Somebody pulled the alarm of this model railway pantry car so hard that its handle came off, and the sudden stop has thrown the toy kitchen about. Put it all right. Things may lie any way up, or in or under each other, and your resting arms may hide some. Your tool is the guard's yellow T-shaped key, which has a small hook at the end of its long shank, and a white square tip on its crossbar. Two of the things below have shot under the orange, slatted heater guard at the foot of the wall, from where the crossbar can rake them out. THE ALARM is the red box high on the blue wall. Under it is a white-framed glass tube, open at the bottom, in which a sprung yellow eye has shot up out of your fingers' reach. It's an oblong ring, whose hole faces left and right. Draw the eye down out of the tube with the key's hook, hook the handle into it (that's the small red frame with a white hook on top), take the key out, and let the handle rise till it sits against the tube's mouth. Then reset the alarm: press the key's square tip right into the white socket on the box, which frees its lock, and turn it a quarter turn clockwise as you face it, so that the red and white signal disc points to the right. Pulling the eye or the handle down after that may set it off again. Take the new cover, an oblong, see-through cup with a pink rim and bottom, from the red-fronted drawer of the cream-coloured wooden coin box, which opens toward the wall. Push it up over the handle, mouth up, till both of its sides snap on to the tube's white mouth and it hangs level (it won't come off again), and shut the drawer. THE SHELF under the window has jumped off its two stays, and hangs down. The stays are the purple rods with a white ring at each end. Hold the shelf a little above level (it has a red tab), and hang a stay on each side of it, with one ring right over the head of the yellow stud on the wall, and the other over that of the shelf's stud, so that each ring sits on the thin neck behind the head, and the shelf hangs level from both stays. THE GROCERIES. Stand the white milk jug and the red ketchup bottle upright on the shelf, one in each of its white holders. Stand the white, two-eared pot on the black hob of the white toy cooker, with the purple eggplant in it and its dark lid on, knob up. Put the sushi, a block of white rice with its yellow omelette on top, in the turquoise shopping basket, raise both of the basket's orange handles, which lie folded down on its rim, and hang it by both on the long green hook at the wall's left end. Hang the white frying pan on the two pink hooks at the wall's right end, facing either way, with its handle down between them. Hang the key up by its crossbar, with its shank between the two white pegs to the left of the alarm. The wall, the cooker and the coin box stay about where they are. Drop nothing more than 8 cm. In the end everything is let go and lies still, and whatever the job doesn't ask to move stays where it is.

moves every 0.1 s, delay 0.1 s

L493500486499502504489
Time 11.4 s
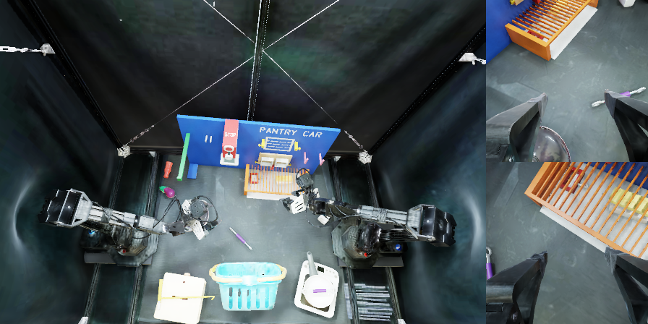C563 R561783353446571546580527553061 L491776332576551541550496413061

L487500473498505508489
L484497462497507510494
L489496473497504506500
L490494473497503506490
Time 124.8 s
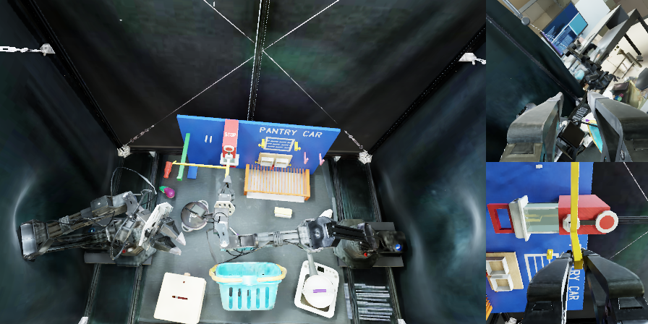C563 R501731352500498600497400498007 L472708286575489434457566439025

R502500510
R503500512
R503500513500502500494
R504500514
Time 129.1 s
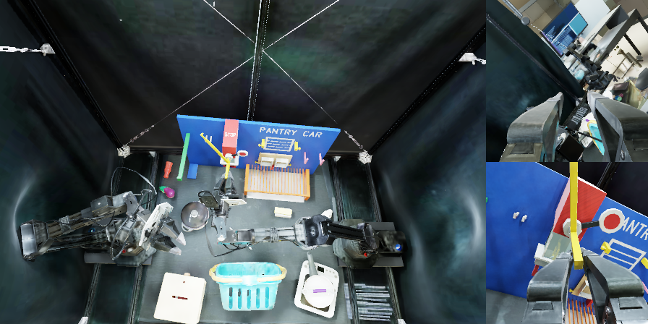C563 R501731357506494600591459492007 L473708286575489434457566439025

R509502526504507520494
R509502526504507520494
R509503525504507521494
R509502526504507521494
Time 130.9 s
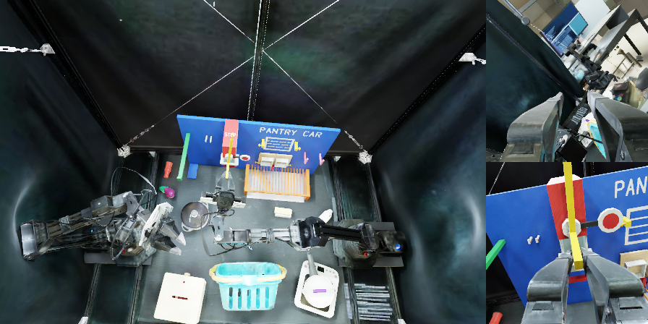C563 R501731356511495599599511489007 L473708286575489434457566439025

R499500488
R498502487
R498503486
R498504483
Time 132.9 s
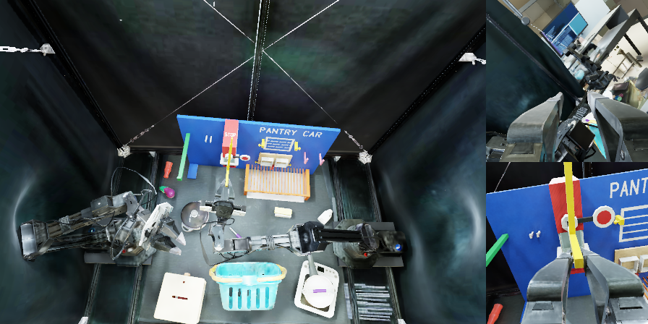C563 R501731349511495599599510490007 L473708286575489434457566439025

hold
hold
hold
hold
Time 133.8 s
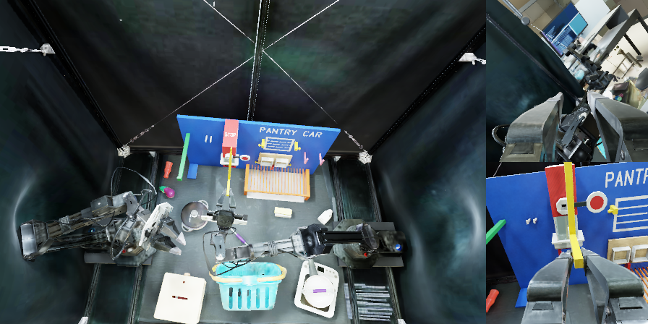C563 R504736340509502600600504491007 L473708286575489434457566439025

R525502491482499497494 L520516518509492495500
R520501494485499498494 L522517520509491496500
R519502494485499498494 L523518522509490497500
R520504491484499497494 L525520524510490496500
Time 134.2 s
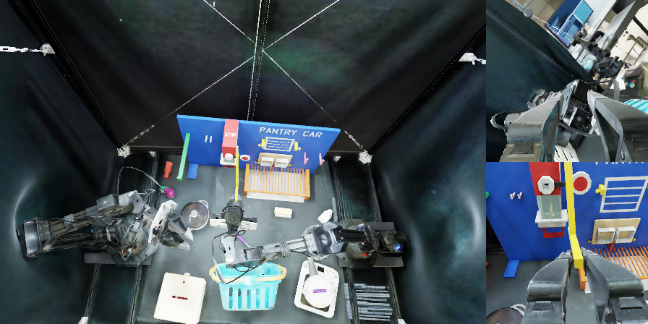C563 R510738337509519598600498491007 L478713291579491439465575444025

R518503491486499497494 L522518521508491496500
R519502491486499497494 L522519522508491496500
R520504490484499496494 L524519523510490495500
R519503492486499497494 L521518521509491496500
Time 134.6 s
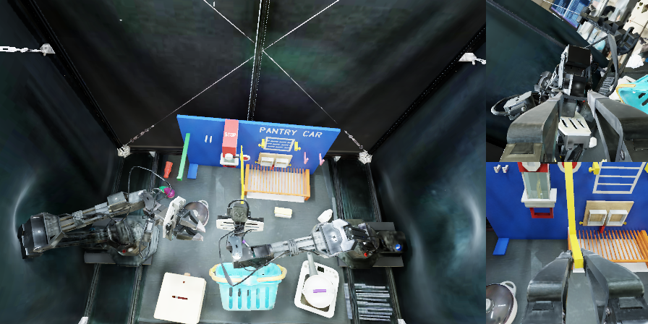C563 R516740334509536593599493493007 L487719299585494448476584451025

R519503491485499497494 L521518521509491496500
R520505490484499496494 L523518522510491495500
R519504492486499497494 L520516519508492495500
R519504492486499496494 L520517519508491495500
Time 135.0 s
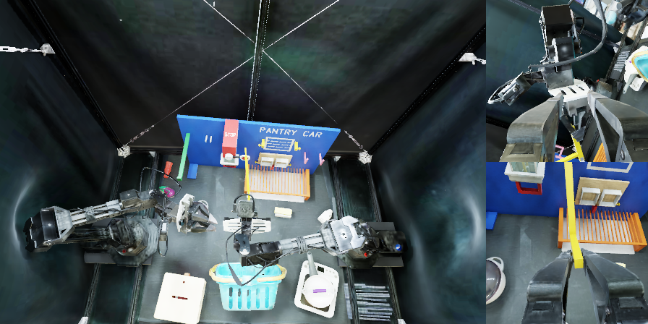C563 R522742330510553584599487497007 L497727309591496459487592462025

R521505492484499496494 L522517520509490495500
R519504494486500496494 L520515517508492496500
R520505495485500496494 L520516518508492495500
R521507495484500496494 L522516520510491494500
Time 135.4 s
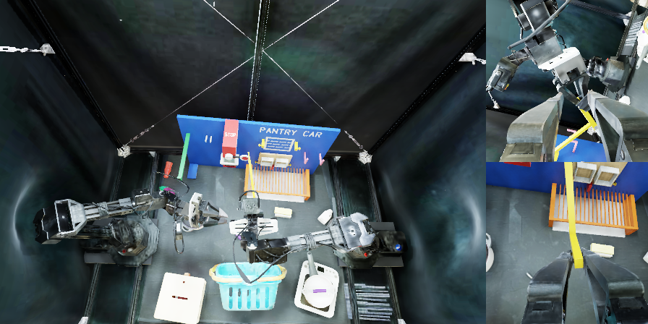C563 R527744327511567574598481502007 L505734316595496469496596474025

R519506495486500496494 L519514517508492495500
R519506495486500496494 L519512517508492494500
R521507494484500496494 L522511519510492493500
R520506494486500496494 L520508517509493493500
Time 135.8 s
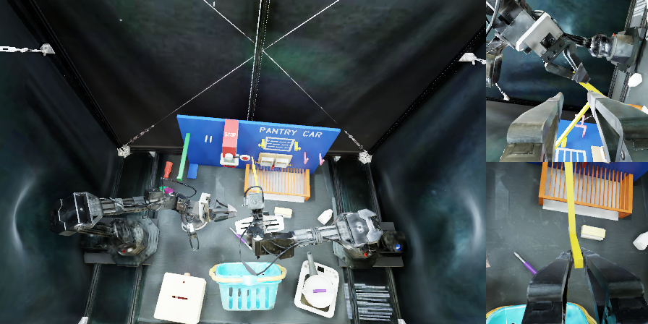C563 R532746324514577563597478506007 L511741323597496478501599485025

R520506494485500496494 L521506518509492492500
R521508493484500495494 L523507519510491492500
R519506494486500496494 L520504517509492492500
R519507494485500495494 L521504518510492492500
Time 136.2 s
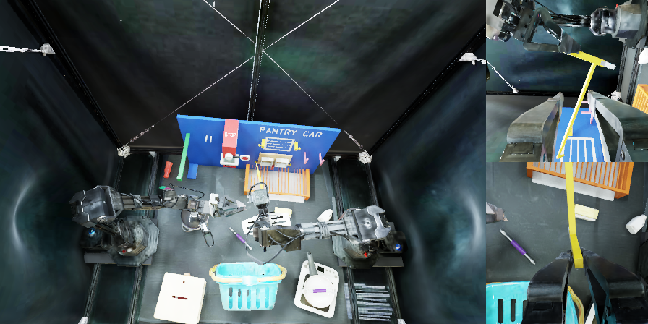C563 R539749321517587546596474512007 L520749331599492489508600500025

R519507493485500495494 L521504518510492492500
R518507493486500496494 L520503516509493492500
R513505496491501497494 L512496509506496493500
R508503499496501498494 L509494506505497494500
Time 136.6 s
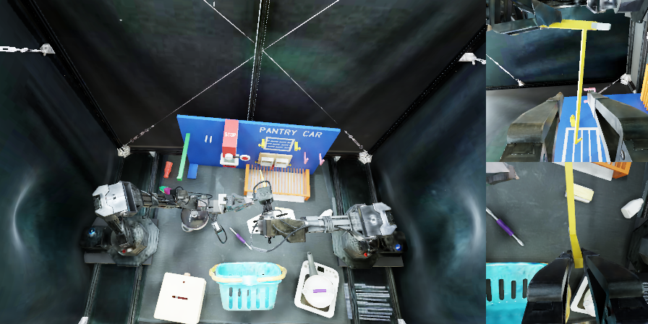C563 R543750319521592534595472517007 L526754337599489496511599511025

R505502501 L509493506506497494500
R504501501 L510494506506497494500
R504501501 L508492504505498494500
R504501501 L506491503504498495500
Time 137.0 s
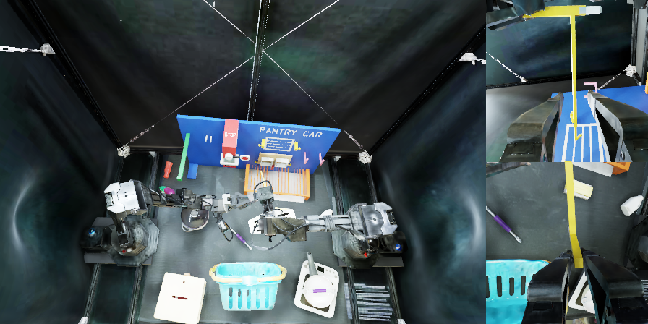C563 R544751318521592532594472517007 L530757341599487500513598517025

R504501501 L505489502504498495500
R502500501 L505489501504499495500
L505489501503499495500
L505489501503499495500
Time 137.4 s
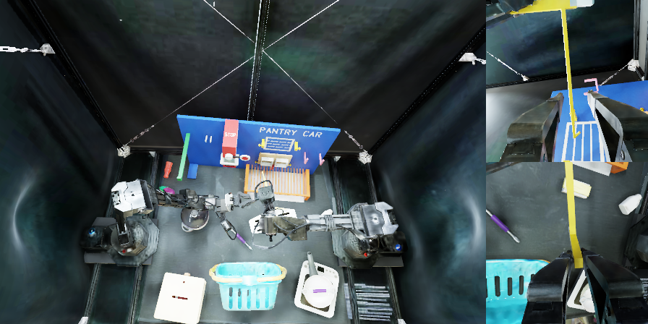C563 R545751319522592532594471517007 L532759343599485503514597521025

L503487499503500495500
L501487498502500496500
L500485497502501496500
L499485496502501496500
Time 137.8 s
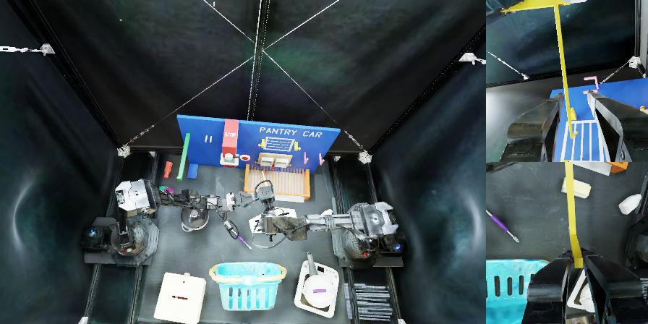C563 R545751319522592532594471517007 L533760344599484504515596522025

L499485496502501496500
L499485496501501496500
L499487497501501497500
L499487497
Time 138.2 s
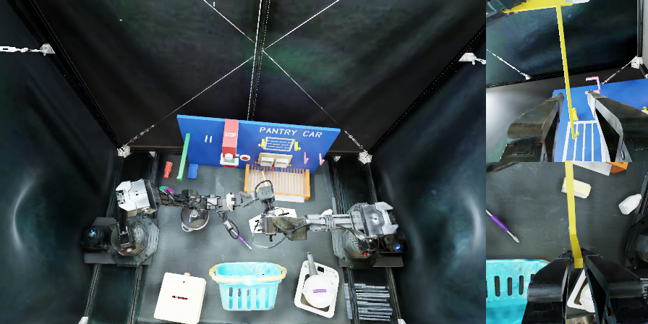C563 R545751319522592532594471517007 L533758343598482503516596523025

L499491499
L500495499
hold
hold
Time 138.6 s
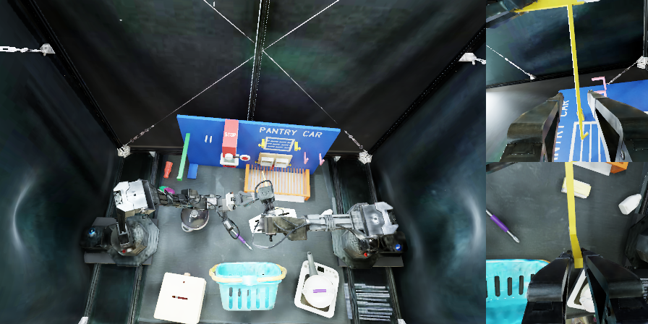C563 R545751319522592532594471517007 L533756343598481503518595524025

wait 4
L507501500496498499500
L514501500493496498500
L515504499492497498500
L514507499494498500500
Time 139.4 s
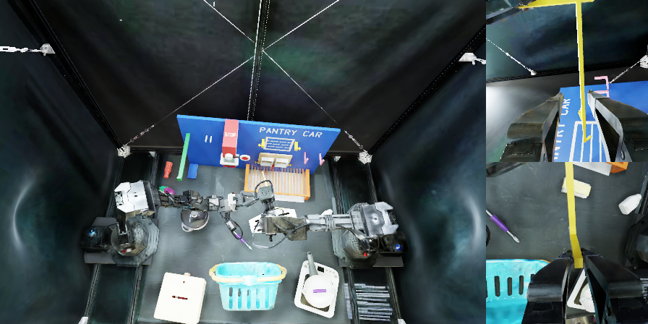C563 R545751319522592532594471517007 L536754343597478506520596520025

L511506502497498501500
L510506502
L510506502
L508506502
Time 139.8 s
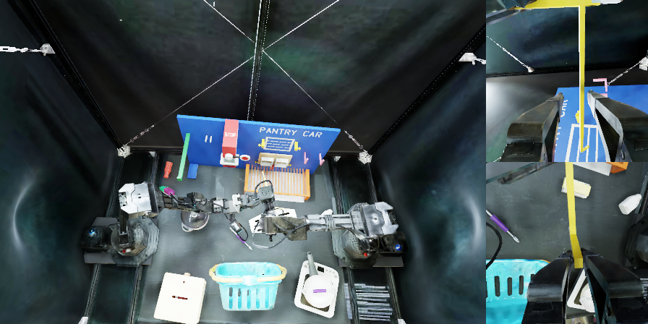C563 R545751319522592532594471517007 L540754343597478508521596517025

L507506501
L508506501
L506507501
L504507501
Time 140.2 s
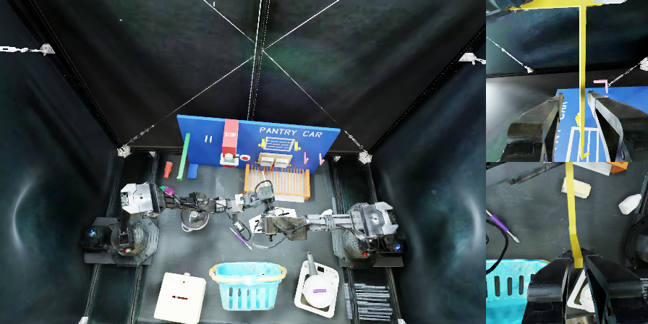C563 R545751319522592532594471517007 L542753343597478508520596517025

L502507501
L501507501
L501507501
L501507501499500501474
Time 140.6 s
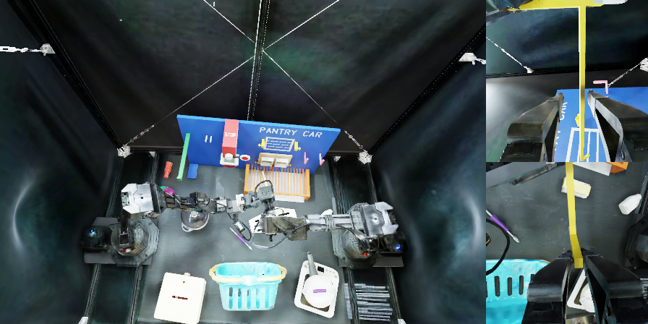C563 R545751319522592532594471517007 L542753343597478508520596517025

L501505501499500501474
L500503501499500500487
hold
hold
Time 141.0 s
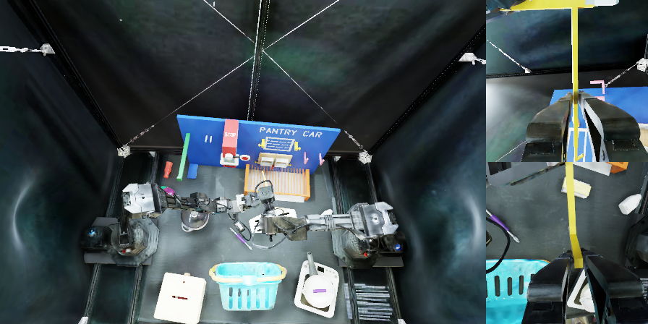C563 R545751319522592532594471517007 L543755343597479509519597517004

hold
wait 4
R500500500500500500520
R500500500500500500520
R500500500500500500515
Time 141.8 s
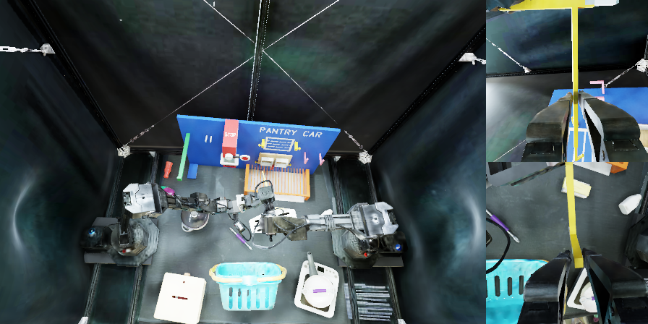C563 R545751319522592532594471517024 L543755343597479509520597516004

hold
hold
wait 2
R497488496
R495475491
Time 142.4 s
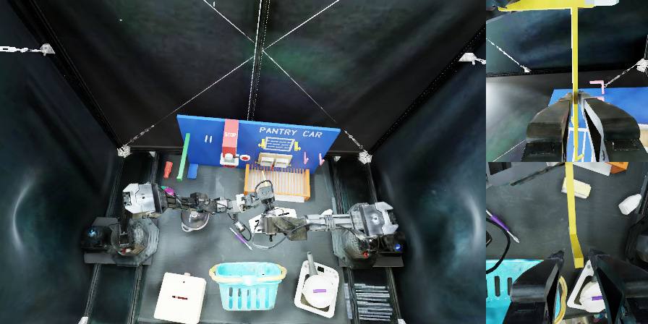C563 R545750319522592532594471517026 L543755343597479509520597516004

R493473479
R492477468
R494486472
R496495469 L494501503496498497496
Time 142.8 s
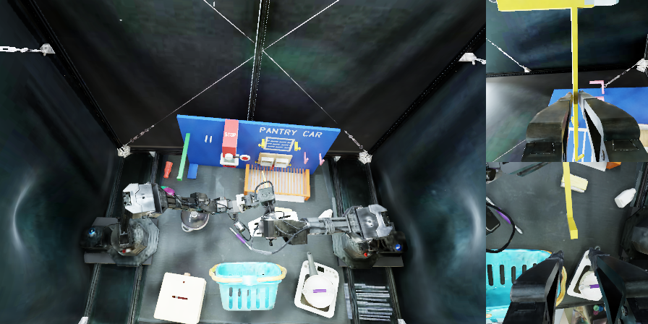C563 R544740311522592532594471517026 L543755343597479509520597516004

R496500464 L487501505492496494496
R497502465 L485502506491496494496
R497502475 L481504506488495492496
R498501489 L477505508485493490496
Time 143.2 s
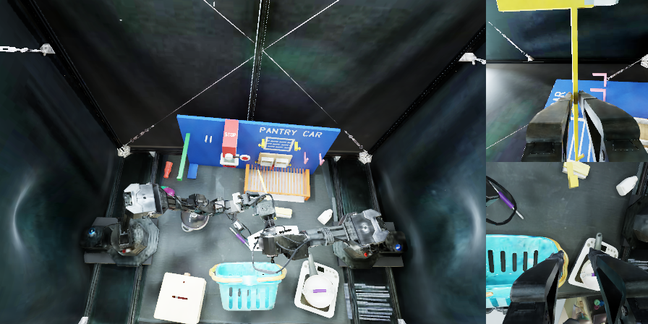C563 R543740302522592532594471517026 L539754346595473515526596510004

R498502497 L473505509483492488496
R498503498 L472505509483492487496
R498503498 L472506510483492487496
R498502498 L472506510483492488496
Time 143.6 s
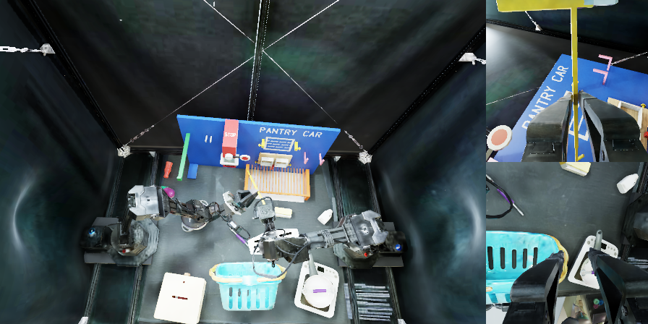C563 R543740301522592532594471517026 L529755350586461533543590493004

R498502498 L472506510483492488496
R499501499 L472506510483492488496
R500500499 L471506510483491488496
L471506510483491488496
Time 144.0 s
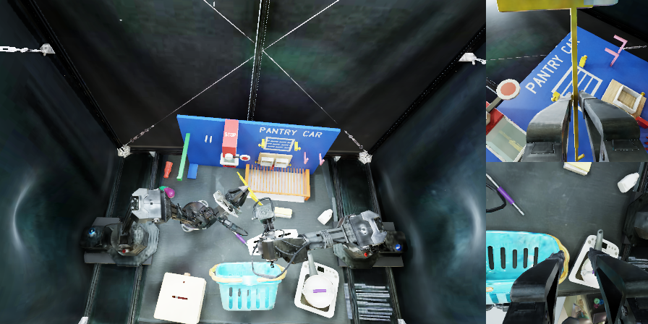C563 R543740300522592532594471517026 L521756353577457548557580482004

L471507510484491488496
L472507510484492489496
L471507511484492489496
L471505511484492488496
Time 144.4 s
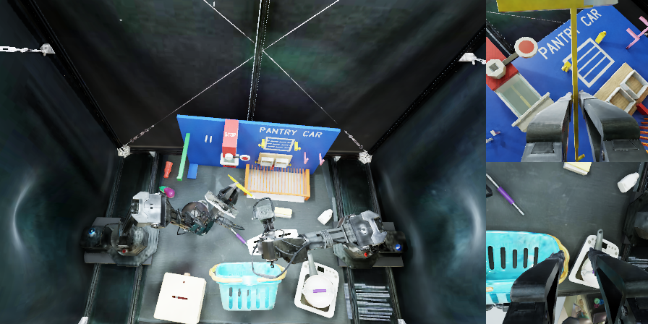C563 R543740300522592532594471517026 L511758358563457565571565474004

L471502510484492487496
L471501509484492487496
L471502509484492488496
L471502510484492488496
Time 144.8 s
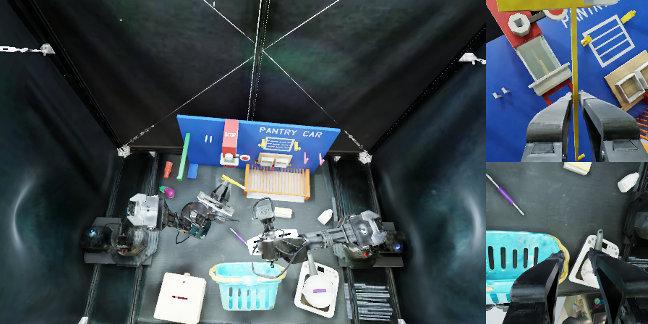C563 R543740300522592532594471516026 L502759361549462579583547471004

L471503510483492488496
L471503510483492488496
L471504510483492488496
L471504510484492488496
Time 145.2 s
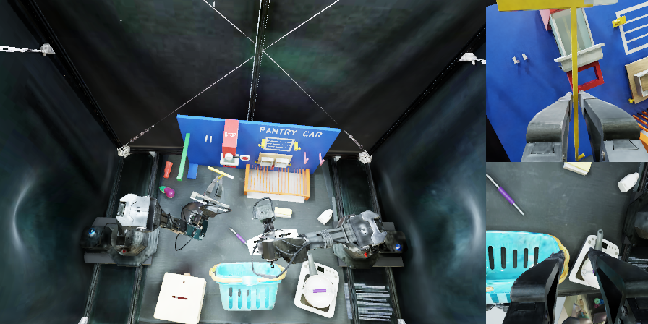C563 R543740300522592532594471516026 L492760365534473590593526473004

L472504509484492488496
L472505509484492488496
L479504519487495491496
L486504528491497495496
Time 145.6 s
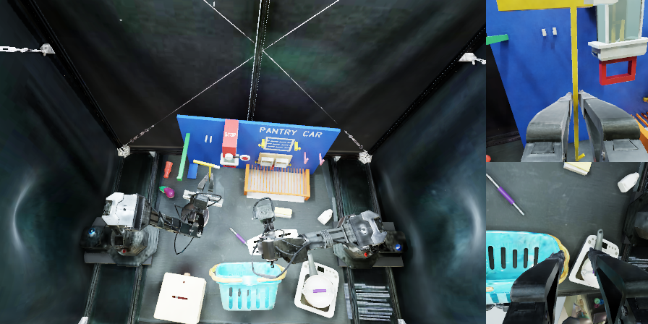C563 R543740300522592532594471516026 L483761369521487597598506479004

L490502525495497498496
L495501523
L501500520
L502499522
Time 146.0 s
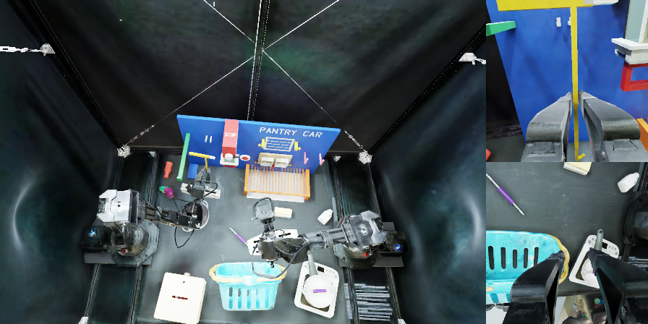C563 R543740300522592532594471516026 L480762377518492598598501483004

L502499515
L504499512
L504501511
L504501511
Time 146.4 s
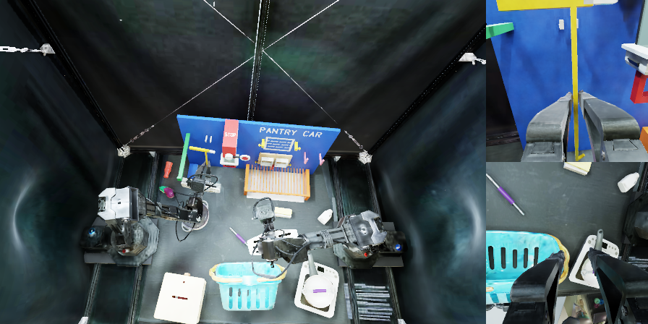C563 R543740300522592532594471516026 L480762383518492598598500482004

L502501511
L503501510
L503501509
L503500509
